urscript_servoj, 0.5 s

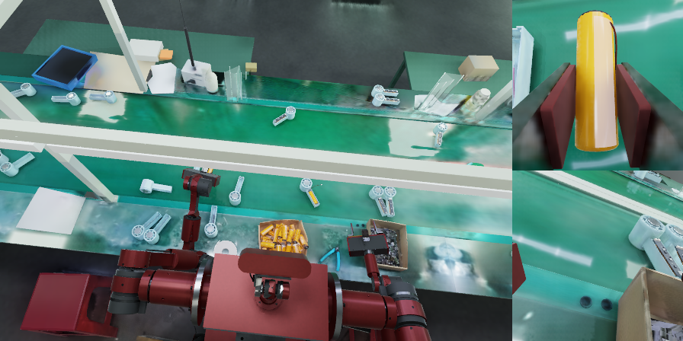R joints 71 -67 -82 -118 15 31 -10, 388 -435 105, 93 -2 -36, 11 -94 33, 92. L joints -102 -109 103 -113 17 93 4, 574 316 98, 57 -9 -81, -16 -99 -1, 21. Camera -80 43 1406, 47 3 -88, 10 -99 2
servoj([1.2379, -1.1630, -1.4394, -2.0585, 0.2562, 0.5441, -0.1678]) # right
rq_move(0) # right
servoj([-1.7861, -1.9029, 1.7914, -1.9704, 0.2961, 1.6149, 0.0720]) # left
rq_move(196) # left

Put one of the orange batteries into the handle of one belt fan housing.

servoj([-1.8454, -1.8043, 1.6775, -1.8844, 0.1621, 1.5620, 0.1097]) # left
rq_move(224) # left
